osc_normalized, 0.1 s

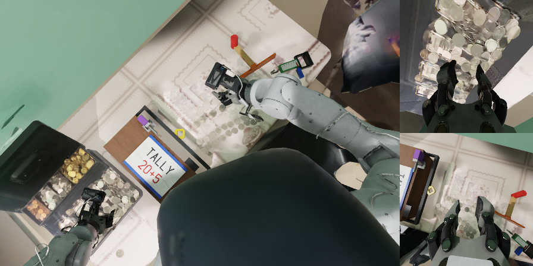R 440 -124 191, 50 50 -71, 71 -71 0, 36. L 183 376 32, 30 -17 -94, -50 -87 0, 42. Camera 190 20 1054, 15 -5 -99, -32 -95 0

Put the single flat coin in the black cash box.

[0.000, 0.000, 0.000, 0.000, 0.000, 0.000, 0.40, -0.004, -0.005, 0.029, 0.000, 0.000, 0.000, 0.31]
